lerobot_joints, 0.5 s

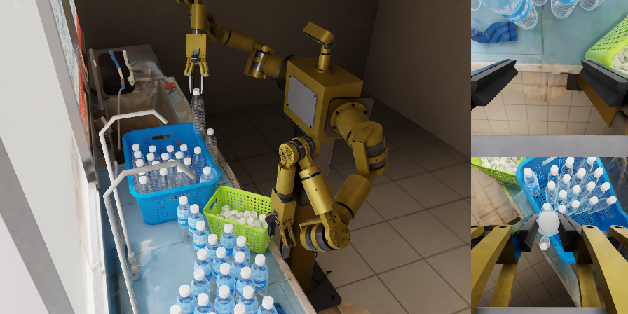R joints 23 75 49 -49 72 129 -8, 438 -178 463, 15 26 -95, 86 -51 -1, 29. L joints 20 45 -57 -113 -90 135 -76, 354 487 161, 2 1 -100, 1 -100 -1, 89. Camera 782 1238 1110, -28 -77 -56, -94 34 0
{"right_j1.pos": 23.1, "right_j2.pos": 75.0, "right_j3.pos": 48.8, "right_j4.pos": -49.3, "right_j5.pos": 72.1, "right_j6.pos": 128.7, "right_j7.pos": -7.8, "right_grip.pos": 32, "left_j1.pos": 20.4, "left_j2.pos": 44.7, "left_j3.pos": -56.7, "left_j4.pos": -113.0, "left_j5.pos": -89.9, "left_j6.pos": 135.3, "left_j7.pos": -76.2, "left_grip.pos": 97}

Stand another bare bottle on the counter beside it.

{"right_j1.pos": 10.5, "right_j2.pos": 68.7, "right_j3.pos": 47.9, "right_j4.pos": -85.0, "right_j5.pos": 89.1, "right_j6.pos": 126.5, "right_j7.pos": 20.5, "right_grip.pos": 15, "left_j1.pos": 20.4, "left_j2.pos": 44.7, "left_j3.pos": -56.7, "left_j4.pos": -113.0, "left_j5.pos": -89.9, "left_j6.pos": 135.3, "left_j7.pos": -76.2, "left_grip.pos": 97}
